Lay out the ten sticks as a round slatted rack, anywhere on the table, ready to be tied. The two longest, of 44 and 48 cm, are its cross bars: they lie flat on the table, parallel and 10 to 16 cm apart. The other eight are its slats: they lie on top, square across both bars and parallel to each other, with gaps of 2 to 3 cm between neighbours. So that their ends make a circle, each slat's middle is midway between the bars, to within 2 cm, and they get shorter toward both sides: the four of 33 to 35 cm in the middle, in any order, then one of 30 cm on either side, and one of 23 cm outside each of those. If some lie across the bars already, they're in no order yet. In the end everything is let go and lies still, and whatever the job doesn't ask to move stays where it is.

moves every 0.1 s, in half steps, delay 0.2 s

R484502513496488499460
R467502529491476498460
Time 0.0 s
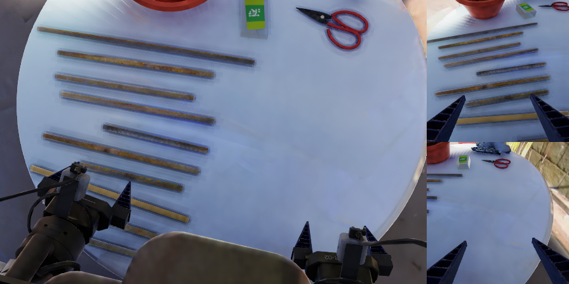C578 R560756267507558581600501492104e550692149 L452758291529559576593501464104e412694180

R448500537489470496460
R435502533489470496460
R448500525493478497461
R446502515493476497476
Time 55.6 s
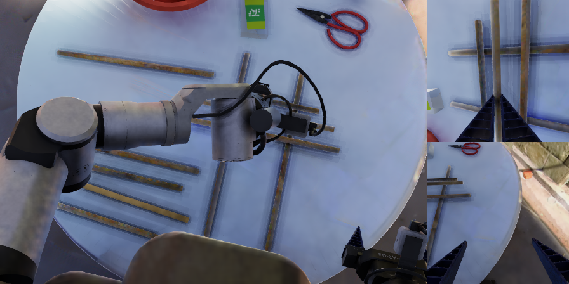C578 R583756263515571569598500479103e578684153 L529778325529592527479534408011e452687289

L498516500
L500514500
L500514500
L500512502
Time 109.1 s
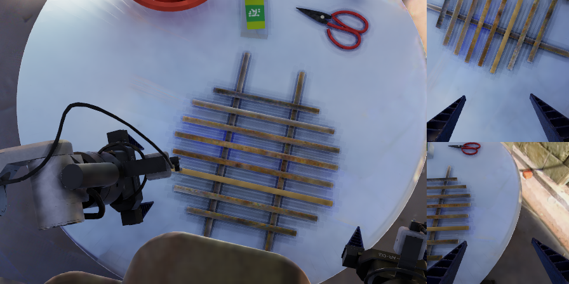C578 R583756263515571569598500479103e578684153 L471761291539590519520512403103e385686259

L475492505502494498500
L467482509503490495500
L455470509504484491500
L469480506503490495500
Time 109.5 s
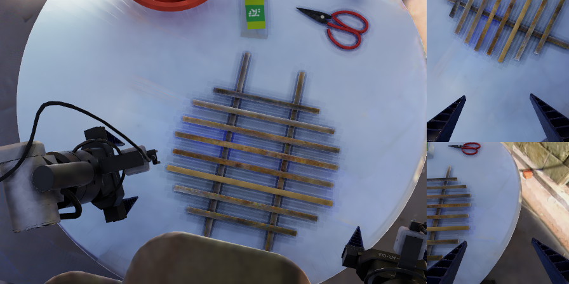C578 R583756263515571569598500479103e578684153 L463758292540589523526513404103e378678254

L492494500
hold
hold
hold
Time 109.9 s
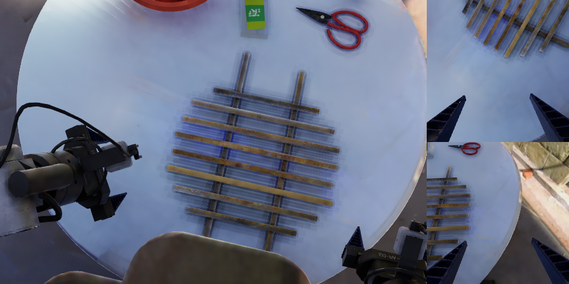C578 R583756263515571569598500479103e578684153 L458755293541587526532513406103e375671251

hold
hold
hold
hold
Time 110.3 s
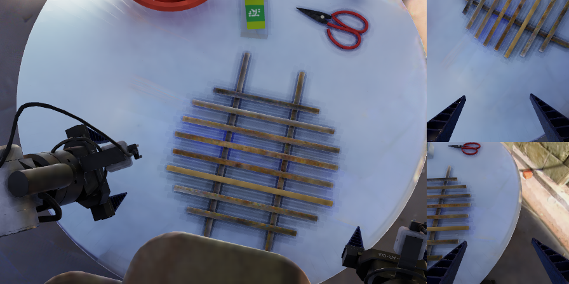C578 R583756263515571569598500479103e578684153 L459755293542587526532513406103e375671251

hold
hold
hold
hold
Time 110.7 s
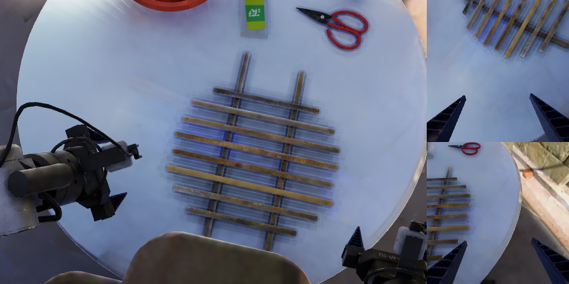C578 R583756263515571569598500479103e578684153 L459755293542587526532513406103e375671251

hold
hold
hold
hold
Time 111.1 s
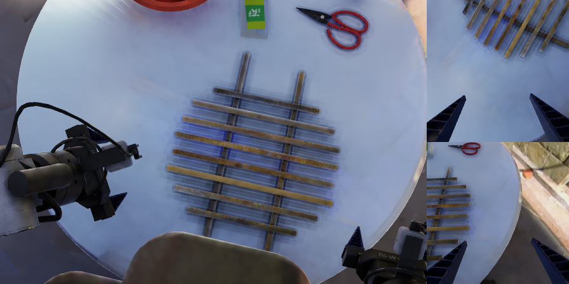C578 R583756263515571569598500479103e578684153 L459755293542587526532513406103e375671251

done
